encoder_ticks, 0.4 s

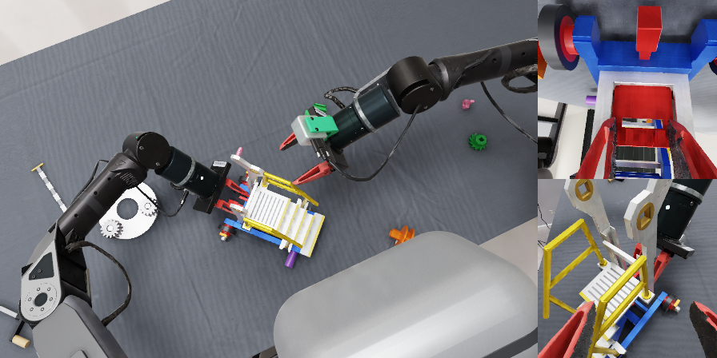R joints 32 131 -55 8 -34 -12, 373 -59 237, 2 84 -55, 98 -11 -13, 65. L joints -22 158 -102 -29 74 -90, 380 57 88, -52 -47 -71, 68 -74 -1, 31. Camera 217 68 923, 21 -10 -97, -44 -90 0
2413,3540,1425,2135,1666,1908,65,1794,3850,884,1723,2894,1019,31

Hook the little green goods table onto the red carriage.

2438,3556,1357,2238,1596,1767,67,1782,3846,879,1713,2903,1023,30
